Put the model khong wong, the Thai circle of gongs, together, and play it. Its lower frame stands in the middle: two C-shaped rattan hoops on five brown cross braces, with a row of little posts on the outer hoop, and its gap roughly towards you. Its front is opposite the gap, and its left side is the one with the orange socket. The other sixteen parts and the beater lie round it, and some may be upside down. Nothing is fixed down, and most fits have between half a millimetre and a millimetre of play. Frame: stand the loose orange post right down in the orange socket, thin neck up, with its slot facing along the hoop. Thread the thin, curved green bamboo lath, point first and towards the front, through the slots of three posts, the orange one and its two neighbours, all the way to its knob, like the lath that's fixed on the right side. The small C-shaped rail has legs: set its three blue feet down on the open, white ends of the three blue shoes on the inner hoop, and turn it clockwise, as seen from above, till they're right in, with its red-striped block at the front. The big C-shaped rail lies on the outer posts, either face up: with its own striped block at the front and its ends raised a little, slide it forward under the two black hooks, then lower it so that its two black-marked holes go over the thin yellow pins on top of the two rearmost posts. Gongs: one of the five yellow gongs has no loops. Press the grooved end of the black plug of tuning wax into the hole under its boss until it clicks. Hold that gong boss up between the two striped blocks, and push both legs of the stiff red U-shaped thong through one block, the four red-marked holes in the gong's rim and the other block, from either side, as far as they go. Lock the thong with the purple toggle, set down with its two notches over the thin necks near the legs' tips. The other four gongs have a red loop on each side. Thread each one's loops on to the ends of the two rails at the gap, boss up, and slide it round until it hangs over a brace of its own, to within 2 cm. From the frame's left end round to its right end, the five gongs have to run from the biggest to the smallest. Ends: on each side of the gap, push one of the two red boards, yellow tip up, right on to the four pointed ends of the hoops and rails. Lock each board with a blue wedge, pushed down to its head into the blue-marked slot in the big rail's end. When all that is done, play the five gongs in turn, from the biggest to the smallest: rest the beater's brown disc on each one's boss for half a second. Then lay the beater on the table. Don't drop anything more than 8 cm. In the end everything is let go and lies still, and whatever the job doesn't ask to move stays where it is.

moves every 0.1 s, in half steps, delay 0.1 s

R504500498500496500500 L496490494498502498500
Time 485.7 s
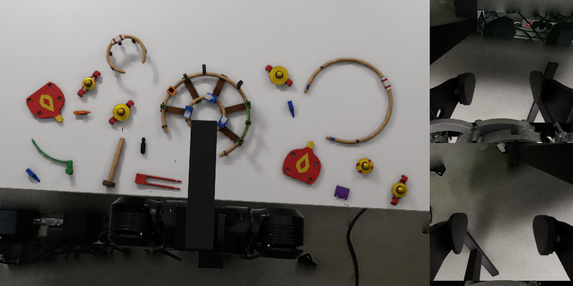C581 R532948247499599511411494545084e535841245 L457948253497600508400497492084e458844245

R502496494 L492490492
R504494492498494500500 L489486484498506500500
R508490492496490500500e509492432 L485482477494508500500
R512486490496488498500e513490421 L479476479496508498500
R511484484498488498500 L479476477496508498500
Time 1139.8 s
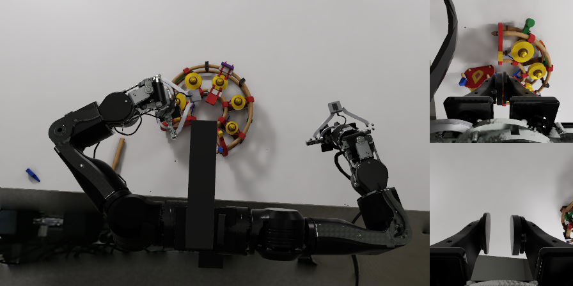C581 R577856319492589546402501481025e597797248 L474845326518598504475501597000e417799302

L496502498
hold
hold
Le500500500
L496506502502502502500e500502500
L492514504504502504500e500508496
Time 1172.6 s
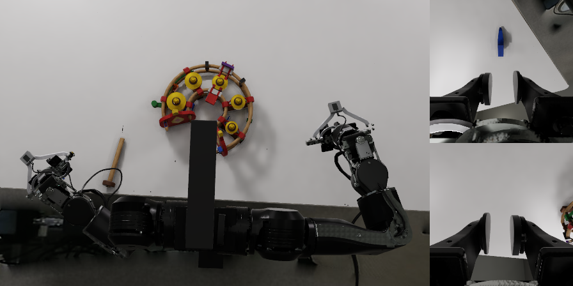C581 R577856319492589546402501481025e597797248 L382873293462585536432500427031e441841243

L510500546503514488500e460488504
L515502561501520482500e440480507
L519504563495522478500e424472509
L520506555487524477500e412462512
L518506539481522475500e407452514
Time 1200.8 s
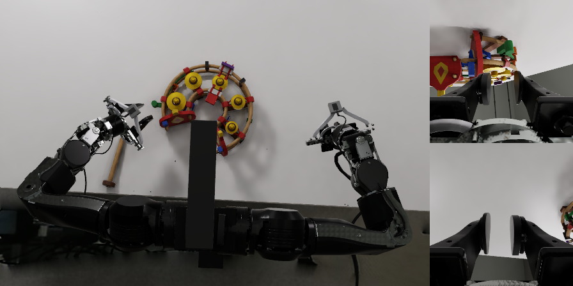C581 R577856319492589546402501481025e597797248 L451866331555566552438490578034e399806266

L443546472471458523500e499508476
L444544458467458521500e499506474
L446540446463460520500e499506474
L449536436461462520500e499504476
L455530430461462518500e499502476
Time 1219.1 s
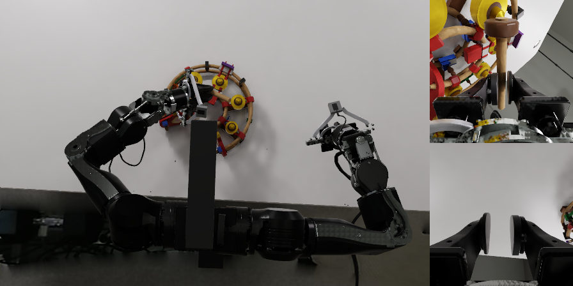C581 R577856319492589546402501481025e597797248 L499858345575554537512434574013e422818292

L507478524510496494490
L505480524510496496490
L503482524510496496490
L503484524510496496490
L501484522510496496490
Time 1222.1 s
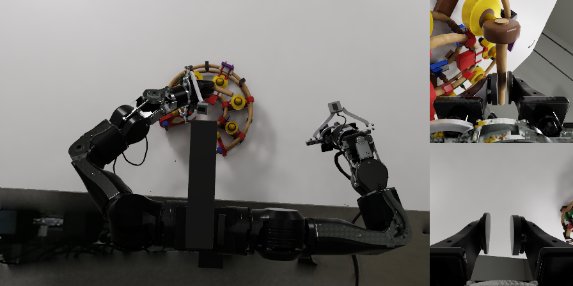C581 R577856319492589546402501481025e597797248 L499859348576551540509430571013e423820292

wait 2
L502498502
L504498504
L506496506
L506496508
L504494510
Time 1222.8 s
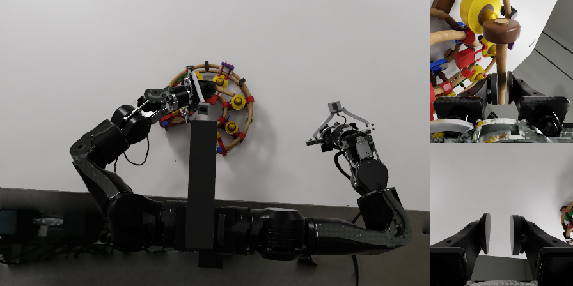C581 R577856319492589546402501481025e597797248 L501859348577551539509431572013e424820293

L502494510
L500494508
L498498504
L498500504
L498502502
L500504502
L500506500
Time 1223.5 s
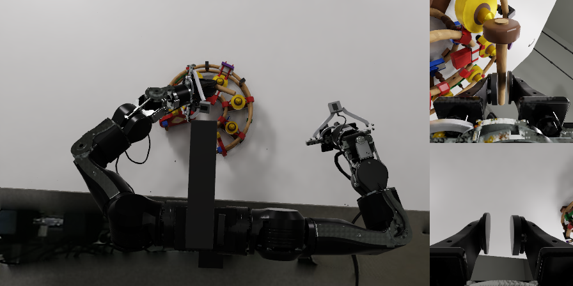C581 R577856319492589546402501481025e597797248 L501858349577551539509431572013e425820293

L500506498
L500506498
L500506498
L500508498
L502508498
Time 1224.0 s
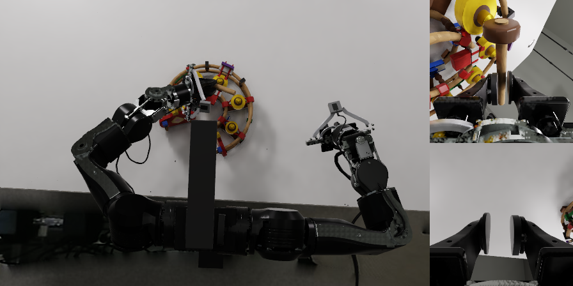C581 R577856319492589546402501481025e597797248 L501859349576551540509430571013e425820293

L502506498
L502506498
L500506496
L500508498
L500508498
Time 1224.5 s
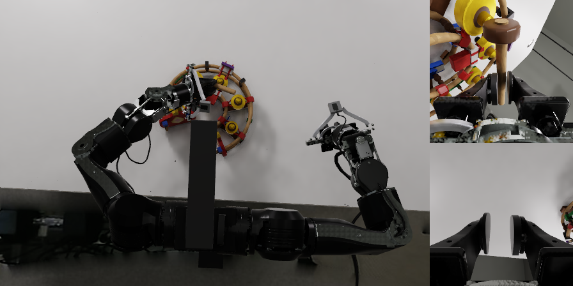C581 R577856319492589546402501481025e597797248 L501859349577550540508430571013e425820293

L500510498
L500510496
L498510496
L498510496
L498510496
L498508496
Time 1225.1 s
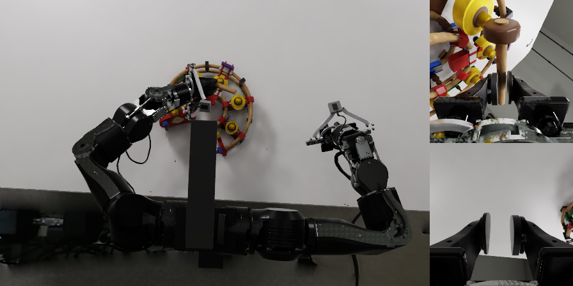C581 R577856319492589546402501481025e597797248 L501859350577549541508430570013e425820293

L498508496
L500506496
L500504496
L500502496
L500502496
L500502496
L500502496
hold
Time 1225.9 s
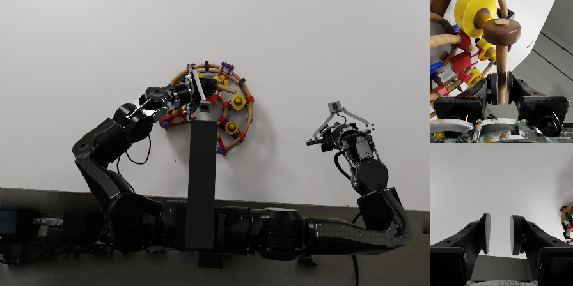C581 R577856319492589546402501481025e597797248 L501859350576550541508430571013e425820293

hold
hold
hold
L502502498
hold
hold
L500504500
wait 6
L504496504
L508488508
L510490508
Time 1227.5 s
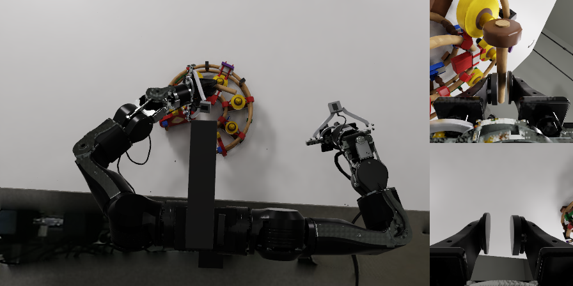C581 R577856319492589546402501481025e597797248 L501860350576551540509430571013e426820293

L512490507
L510490508
L510490508
L508490506
L508488506
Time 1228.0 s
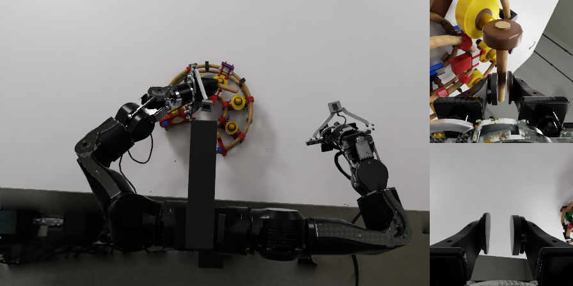C581 R577856319492589546402501481025e597797248 L502861350576552540509431572013e427821294

L508490504
L508490504
L506492504
L506494504
L506494504
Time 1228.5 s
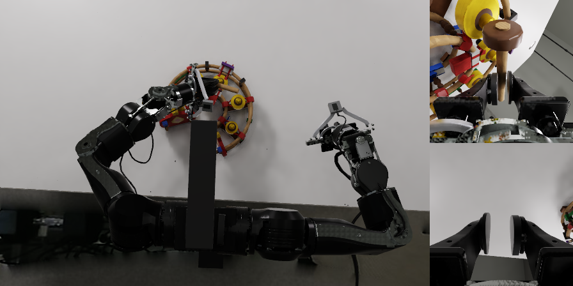C581 R577856319492589546402501481025e597797248 L502861350576552540509431572013e427821294

L506496502
L504496502
L504496502
L504498502
L504498502
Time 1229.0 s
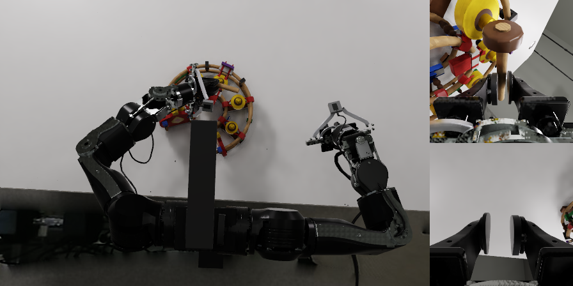C581 R577856319492589546402501481025e597797248 L503861350576551540509430571013e427821294

L504498502
L504498502
hold
hold
hold
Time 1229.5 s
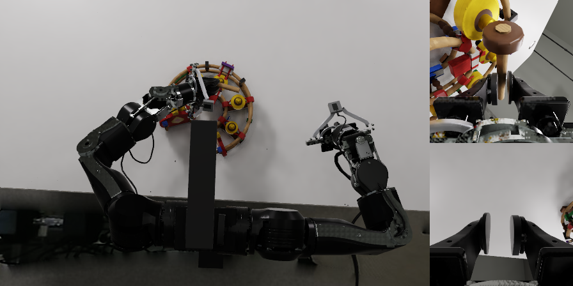C581 R577856319492589546402501481025e597797248 L503861351576551540509430571013e427821294

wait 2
L500486502
L500474502
L496466504
L493454514506496500490
L487450521506494502490
L487446523508496500490
L489454522508496500490
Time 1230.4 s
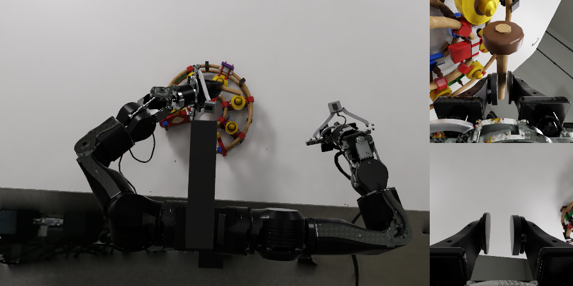C581 R577856319492589546402501481025e597797248 L504856348577552537510433573013e426820295

L489468520508496500490
L491476520506496500490e492484508
L491480518506496500490e492486508
L491480520508496500490
L491482518508496500490
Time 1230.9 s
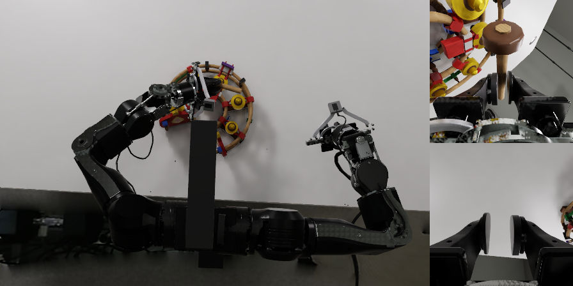C581 R577856319492589546402501481025e597797248 L504854348577552537510433573013e425818296

L493482516506496500490
L495486512
L496490508
L498494506
L500496504
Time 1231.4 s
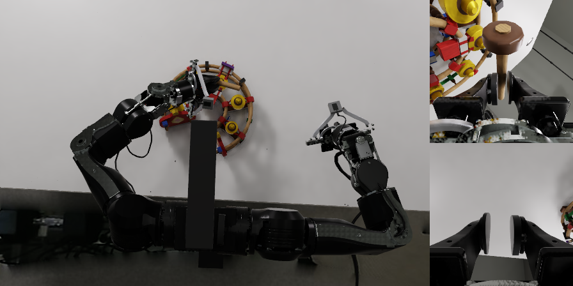C581 R577856319492589546402501481025e597797248 L503853350576552540510431572013e425817296

hold
hold
L500500502500498500490e500500500
L496496510498490496490e500500500
L491492518492482492490e500502498
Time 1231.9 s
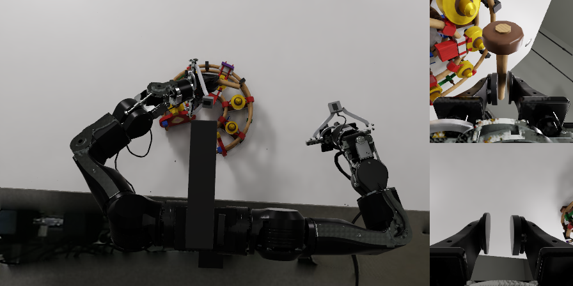C581 R577856319492589546402501481025e597797248 L502852351575551542506431572013e425817296

L485490527488474491490e500502498
L479490533483466487490e500502498
L473494533479462485490e500502496
L467500529473458485490e500504496
L461506526465454485490e498504496
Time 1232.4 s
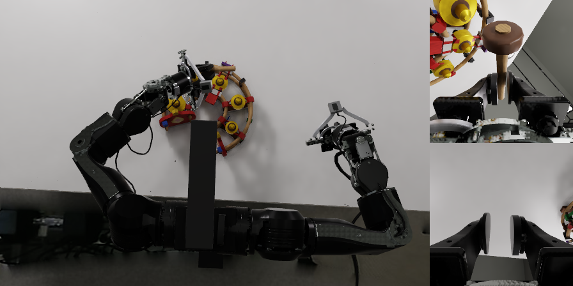C581 R577856319492589546402501481025e597797248 L497849359566550555476445580013e425817296

L459514518461454486490e498504494
L460518508457458486490e498504494
L464524494453462488490e498504494
L469524485451464488490e498504496
L475524477451470488490e498504496
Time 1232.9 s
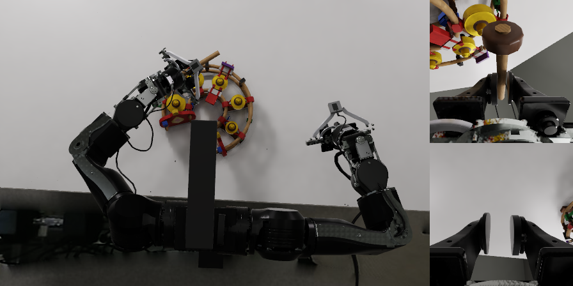C581 R577856319492589546402501481025e597797248 L488853361552566555441481579013e425818295

L483522469456478490490e498504496
L487518467460482492490e498504496
L491516468466486491490e498502496
L497510474474490493490e498502496
L497508482484494497490e500502498
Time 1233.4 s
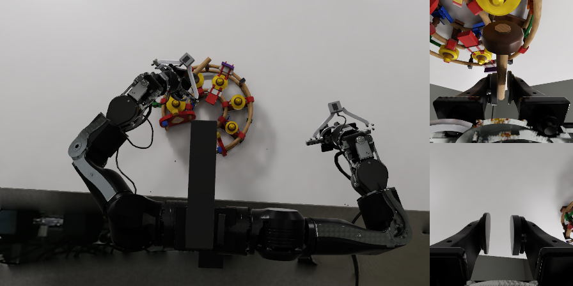C581 R577856319492589546402501481025e597797248 L486856354551577539430511570013e424818294

L498504492494498498490e500502498
L500504496
L500504496
L500504496
L500504496
L500502498
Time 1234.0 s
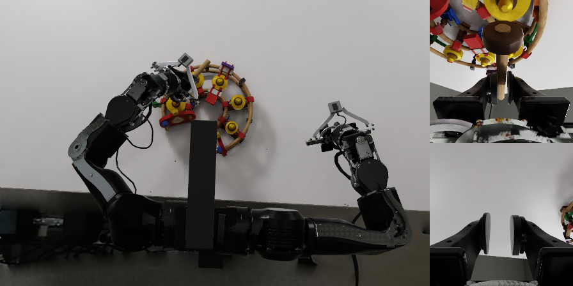C581 R577856319492589546402501481025e597797248 L486857353551577537429514569013e424819294

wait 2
L496506498504498496490
L494512496508498494490
L490518492504498496490
L492518490
L496510490
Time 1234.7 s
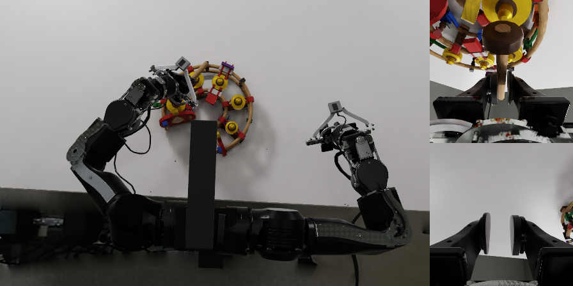C581 R577856319492589546402501481025e597797248 L485859352553575540428514568013e423820291

L498506490
L502504490
L502502490
L502500492
L502500492
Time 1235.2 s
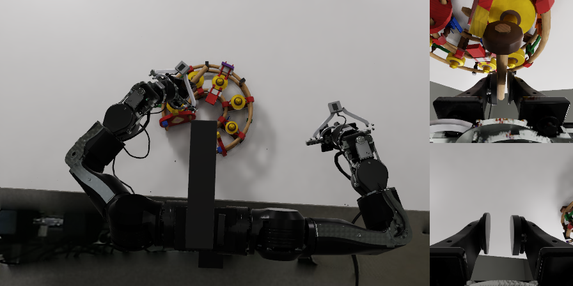C581 R577856319492589546402501481025e597797248 L485860349553575539429514569013e422821289

L502500492
L502502492
L502502496
hold
L502498504
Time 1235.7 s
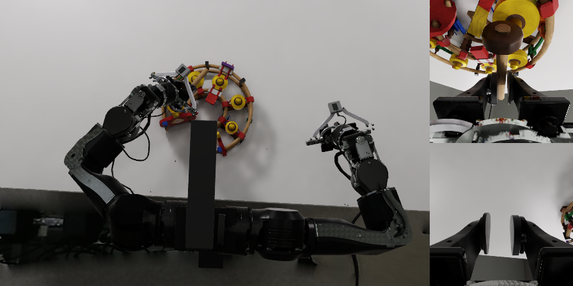C581 R577856319492589546402501481025e597797248 L485860348553575539429514569013e422821289

L502498506
L502496508
L504496510
L502496510
L504496508
L504496506
L504498508
